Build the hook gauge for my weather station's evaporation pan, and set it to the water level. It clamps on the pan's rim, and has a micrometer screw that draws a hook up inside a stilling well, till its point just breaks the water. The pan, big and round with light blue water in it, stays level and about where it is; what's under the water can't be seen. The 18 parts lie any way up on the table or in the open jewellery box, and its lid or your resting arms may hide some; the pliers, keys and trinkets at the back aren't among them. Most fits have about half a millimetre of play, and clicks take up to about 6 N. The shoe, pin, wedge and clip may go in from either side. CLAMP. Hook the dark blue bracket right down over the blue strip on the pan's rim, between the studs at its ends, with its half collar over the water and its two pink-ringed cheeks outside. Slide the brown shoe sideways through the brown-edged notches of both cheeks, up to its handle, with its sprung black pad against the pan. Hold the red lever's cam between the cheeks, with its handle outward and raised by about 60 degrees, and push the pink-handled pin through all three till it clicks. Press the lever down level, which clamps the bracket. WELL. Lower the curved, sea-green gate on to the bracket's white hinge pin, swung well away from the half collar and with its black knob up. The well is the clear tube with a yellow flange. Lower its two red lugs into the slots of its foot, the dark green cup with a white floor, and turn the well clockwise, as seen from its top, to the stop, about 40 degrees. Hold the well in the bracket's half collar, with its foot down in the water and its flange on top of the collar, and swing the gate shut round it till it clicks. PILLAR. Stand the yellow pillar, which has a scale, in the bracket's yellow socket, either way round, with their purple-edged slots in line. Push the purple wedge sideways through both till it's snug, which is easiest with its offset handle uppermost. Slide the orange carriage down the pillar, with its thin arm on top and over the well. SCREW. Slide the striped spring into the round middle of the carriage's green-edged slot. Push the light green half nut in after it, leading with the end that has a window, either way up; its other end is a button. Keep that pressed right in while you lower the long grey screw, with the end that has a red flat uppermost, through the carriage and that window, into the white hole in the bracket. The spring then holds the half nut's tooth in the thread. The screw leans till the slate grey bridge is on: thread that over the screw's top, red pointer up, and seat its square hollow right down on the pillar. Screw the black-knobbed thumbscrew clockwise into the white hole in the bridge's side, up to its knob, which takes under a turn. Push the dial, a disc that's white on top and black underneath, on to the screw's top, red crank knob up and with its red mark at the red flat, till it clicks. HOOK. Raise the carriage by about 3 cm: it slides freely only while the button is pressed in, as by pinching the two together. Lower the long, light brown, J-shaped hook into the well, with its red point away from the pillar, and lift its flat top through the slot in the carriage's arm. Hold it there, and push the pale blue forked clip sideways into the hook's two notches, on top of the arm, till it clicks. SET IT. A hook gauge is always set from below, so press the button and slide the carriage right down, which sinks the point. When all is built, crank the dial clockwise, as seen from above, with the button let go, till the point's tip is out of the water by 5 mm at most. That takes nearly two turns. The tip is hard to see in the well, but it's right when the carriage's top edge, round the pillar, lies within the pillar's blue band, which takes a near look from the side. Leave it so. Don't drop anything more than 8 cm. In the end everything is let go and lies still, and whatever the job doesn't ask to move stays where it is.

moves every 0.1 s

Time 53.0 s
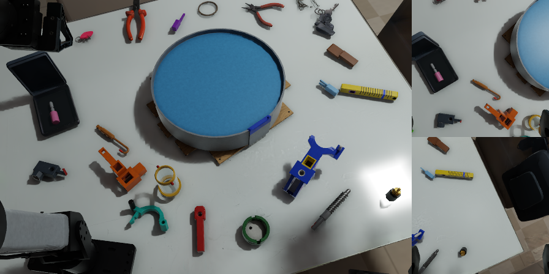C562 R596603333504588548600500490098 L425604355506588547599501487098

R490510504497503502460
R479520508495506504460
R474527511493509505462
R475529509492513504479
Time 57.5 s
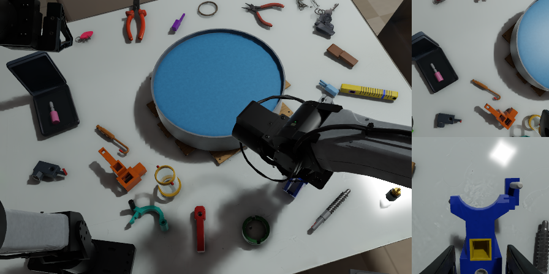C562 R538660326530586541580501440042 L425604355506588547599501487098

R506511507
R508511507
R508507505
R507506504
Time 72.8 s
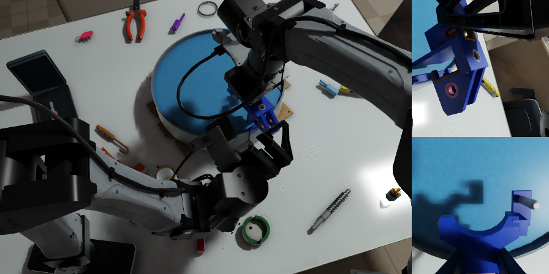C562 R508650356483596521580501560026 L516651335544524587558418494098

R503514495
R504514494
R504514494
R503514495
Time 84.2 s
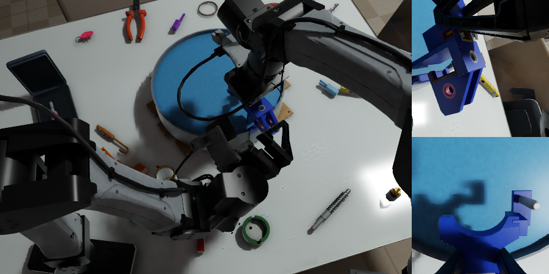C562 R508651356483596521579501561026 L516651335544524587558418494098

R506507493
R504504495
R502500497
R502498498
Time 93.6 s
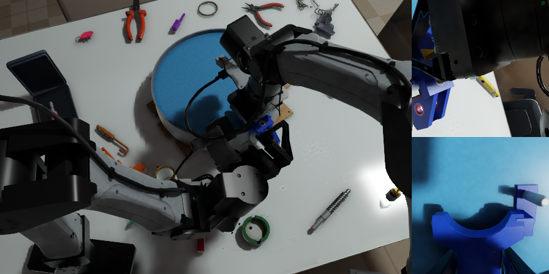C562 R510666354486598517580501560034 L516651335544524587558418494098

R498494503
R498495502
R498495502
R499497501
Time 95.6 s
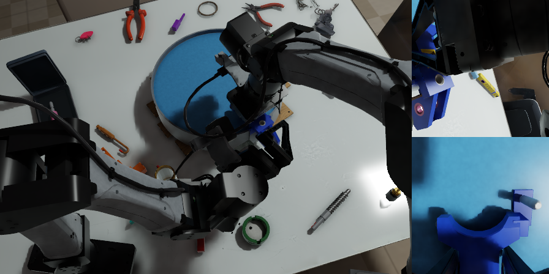C562 R509664355485597518580501560034 L516651335544524587558418494098

R506472494
R504472496
R511472508503500504500
R522478513501499505500
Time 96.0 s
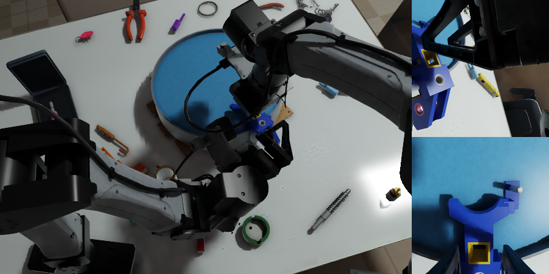C562 R512656354483597520579501561034 L516651335544524587558418494098

R526486511499499503500
R528494517499497504500
R526500521500495506500
R528503525500495507500
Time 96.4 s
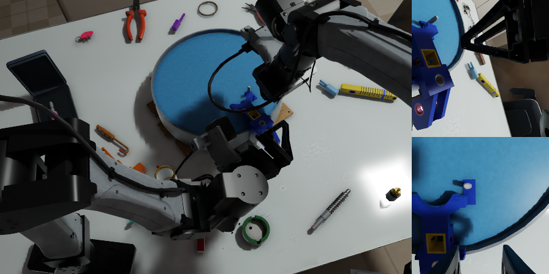C562 R522653361480596521579504561034 L516651335544524587558418494098

R530507526500495507500 L498487506497502499500
R529511525500494506500 L496475513493505498500
R528514524500494506500 L497459517492507492500
R528518522500494506500 L503448520490508486500
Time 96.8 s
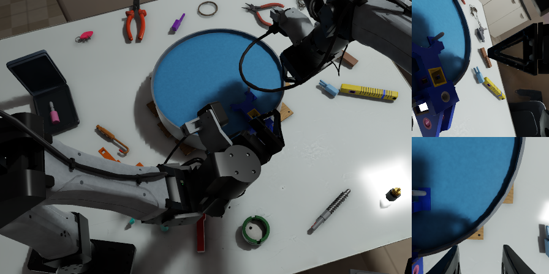C562 R532651371473593526577505563034 L512646339543532584561421498098

R528522521499494506500 L505452520488511487500
R528527520498494505500 L504455521487512487500
R519527513497495504500 L507463513490511488500
R520526513498495504500 L504462508490511488500
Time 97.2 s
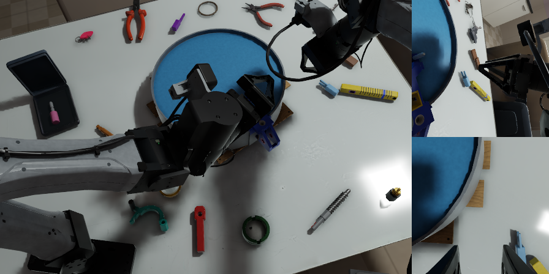C562 R542653377468590528575506566034 L510636347550539577556417505098

R523524514499495505500 L498462507489512489500
R530527517500495505500 L492452511488511486500
R523527512498496504500 L498455507492510486500
R522527510498496504500 L497456501492511486500
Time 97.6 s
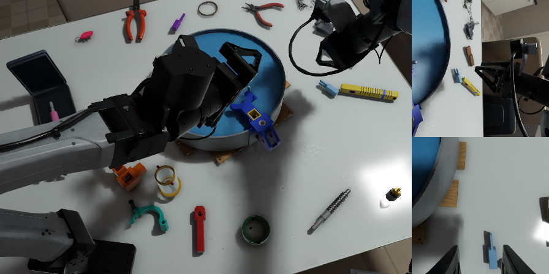C562 R550655382465588532574505567034 L506627351556543571551415512098

R523526512500495505500 L492459497490512488500
R530527516501496505500 L486452498490511486500
R524526511499497504500 L493453497494510486500
R524527511500496504500 L497456494493511486500
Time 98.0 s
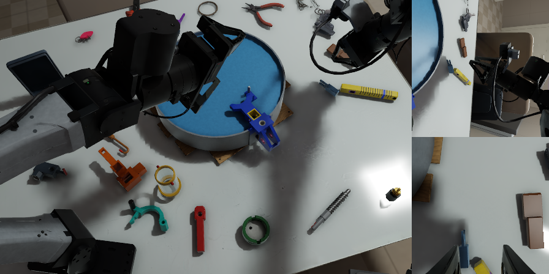C562 R560659387462586535572503569034 L500618352564546562545413519098

R525525513502496505500 L498462493491511487500
R529526514503496505500 L497461495491511486500
R524526509500497504500 L499464494494509487500
R516527508500497504500 L502473492497508491500
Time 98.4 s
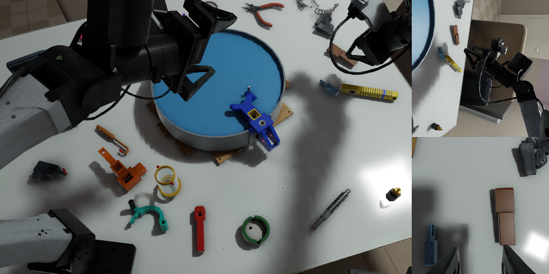C562 R569661391460583540571500571034 L498611353571546553539411525098

R510526508500497504500 L504481492499506493500
R510527508499498504500 L503483494500504495500
R510528506498498504500 L501484496501502495500
R509526505498498504500 L500484497501502495500
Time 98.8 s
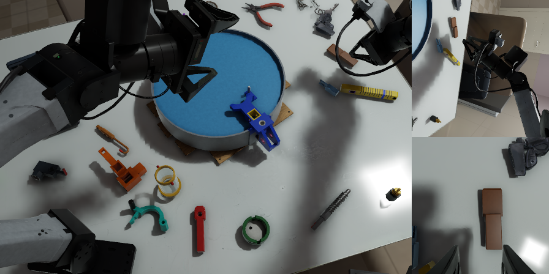C562 R572664394459581542570498572034 L499610352573546550538411526098

R508524504498499504500 L500485498501502496500
R507523504497499504500 L500486498501501496500
R507523504497499504500 L500490498
R507524503497499504500 L500496499
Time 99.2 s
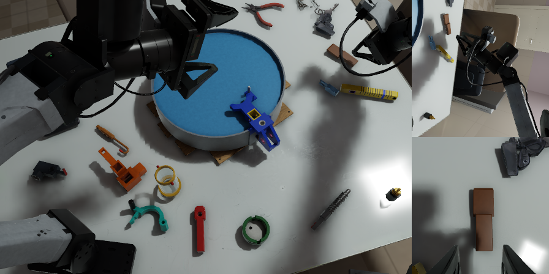C562 R574665396458580543569497573034 L499607351576543550535410524098

R506524501497499504500
R504522500497500503500
R502521499496500503500
R501521498495500503500
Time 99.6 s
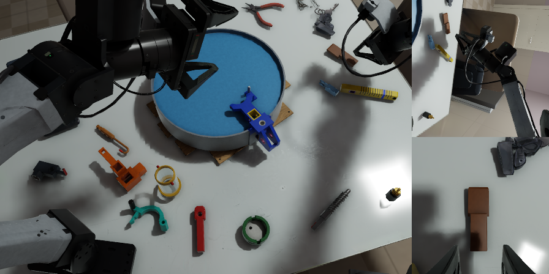C562 R575666397458579544569496573034 L499606351576542550534409525098

R501521497495500503500
R501521497495500503500
R501518497495500503500
R501511498497500502500
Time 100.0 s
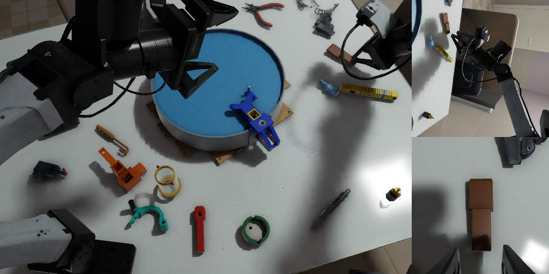C562 R575671396457580541569500573034 L499606351576542550534409525098

R501503500
hold
hold
hold
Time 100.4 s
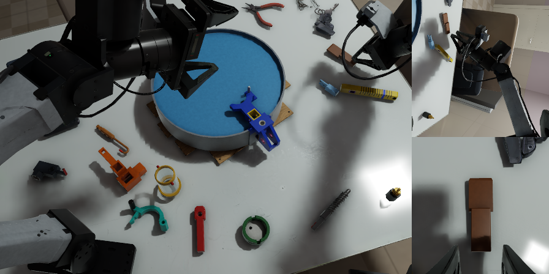C562 R575671396456580541568501573034 L499606351576542550534409525098

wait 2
R497507502
R494512504
R493514505500501501500
R491514505
R489512504
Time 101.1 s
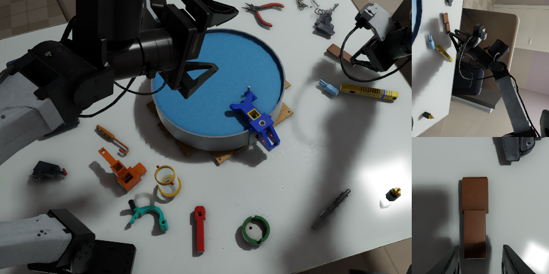C562 R576675398456579542569500572034 L499606351576542550534409525098

R489511503
R490509502
R488508503
R487508504
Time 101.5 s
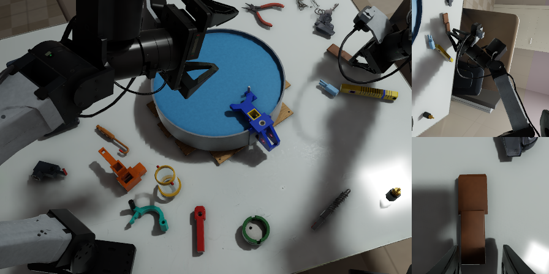C562 R575677399456579542569501572034 L499606351576542550535409525098

R487509505
R488507504
R491504503
R492501503
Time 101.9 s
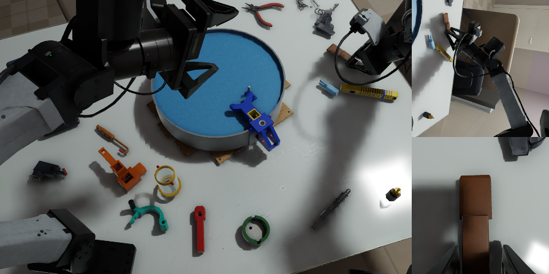C562 R574679399455579541569502572034 L499606351576542550535409525098

R492500503
R492500503
R492501502
R494501501
R497502500
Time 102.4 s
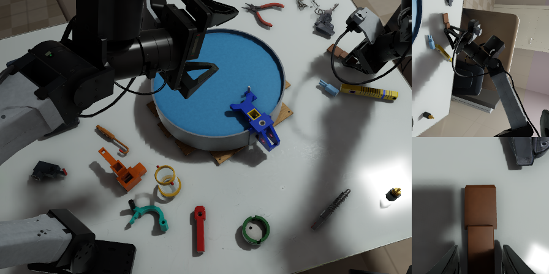C562 R572679400455579541569502572034 L499606351576542550535409525098

hold
R501502500
hold
hold
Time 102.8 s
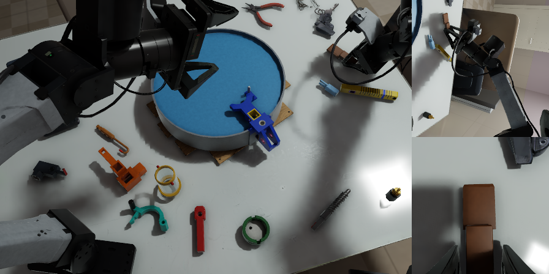C562 R572679400456579541570501572034 L499606351576542550535409525098

hold
R500500499500500500474
R500500499500500500474
R499500499500500500488
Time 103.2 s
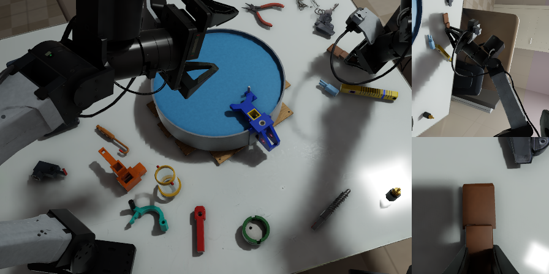C562 R572679400456580542570501572019 L499606351576542550535409525098

R499500499500500500490
R499500499500500500490
R500500499500500500490
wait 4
R500501498
R500501498
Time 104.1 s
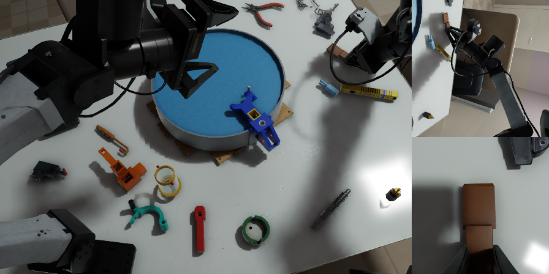C562 R572679400456579542570501572019 L499606351576542550534409525098

hold
hold
hold
hold
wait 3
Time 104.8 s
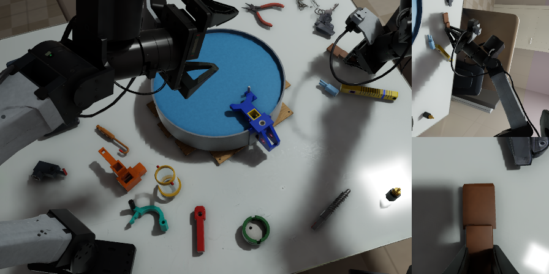C562 R572679400456579542570500572019 L499606351576542550534409525098

R497486498501498499490 L500500500500500500460
R493473498502497497490 L500500500500500500460
R482463499507495493490 L500500500500500500462
R473454502514492490490 L500500500500500500480
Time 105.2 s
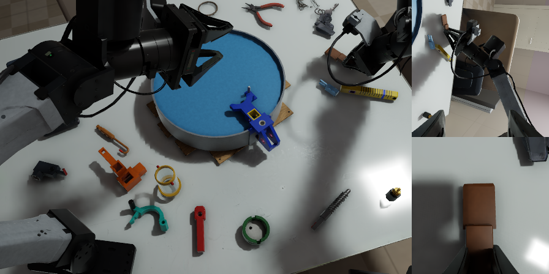C562 R570678397457581539569502572019 L499606351576542550534409525049

R471452506517492489490 L500500500500500500490
R473450506518492489490
R475452504518493488490
R477456502517494489490
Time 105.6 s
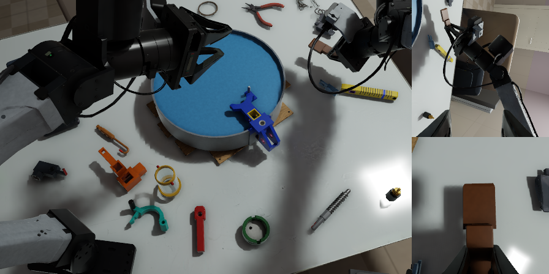C562 R558668396461579547560483578019 L499606351576542550534409525040

R476454500518494489490
R475453498519494489490
R477453498518494489490
R476452496518494490490
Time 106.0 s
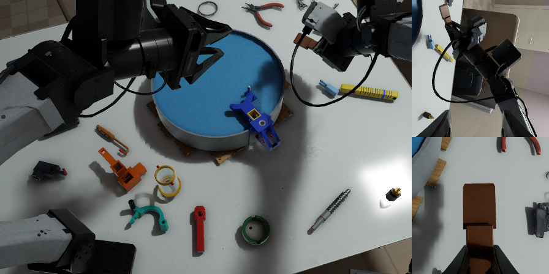C562 R548659393465576555552466579019 L499606351576542550534409525040

R477451495520495490490
R478453493519496490490
R477452490519496491490
R478452489520496492490
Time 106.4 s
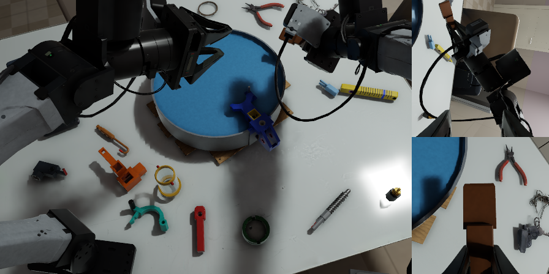C562 R539650388467569565543450575019 L499606351576542550534409525040

R479452487520497492490
R480452485520497493490
R481452483521498493490
R482452482521499494490
